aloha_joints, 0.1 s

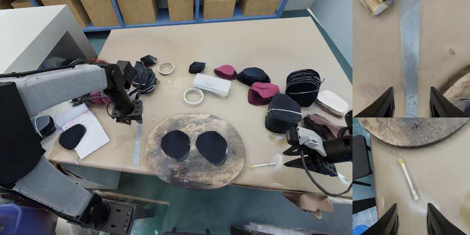R joints -20 95 58 -67 -32 -106, 239 -273 74, -2 57 -82, 99 -11 -10, 34. L joints -4 103 71 -57 1 -16, 320 254 57, 1 -2 -100, 21 -98 2, 42. Camera 55 -1 556, 51 16 -85, 17 -98 -9
[-0.075, 1.802, 1.237, -1.001, 0.015, -0.282, 0.42, -0.348, 1.664, 1.019, -1.176, -0.554, -1.854, 0.34]

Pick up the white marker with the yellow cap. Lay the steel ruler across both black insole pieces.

[-0.084, 1.810, 1.231, -0.990, 0.006, -0.293, 0.41, -0.353, 1.755, 0.941, -1.060, -0.640, -2.056, 0.31]
